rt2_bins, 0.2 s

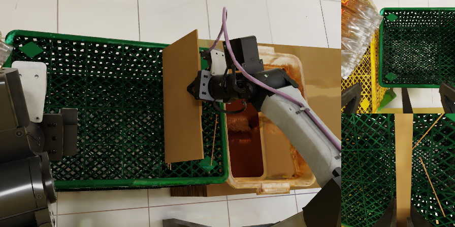R 396 -89 114, 23 31 -92, -4 -94 -33, 6. L 276 269 322, 47 0 -88, -2 -100 0, 90. Camera 160 211 862, 22 -29 -93, -7 -96 29

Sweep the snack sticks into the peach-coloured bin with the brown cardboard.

0 124 107 128 125 128 127 255 128 128 128 128 128 128 0
